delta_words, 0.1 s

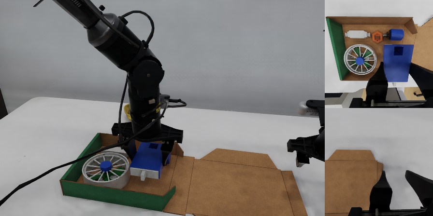R 330 360 457, 11 85 51, 98 -1 -20, 55. L -28 354 468, 3 99 17, 98 0 -20, 64. Camera 435, 0 45 89, 100 0 0

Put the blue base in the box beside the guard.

R right 0 close 1 L right 2 down 18 away 1 tipaway 0 close 41
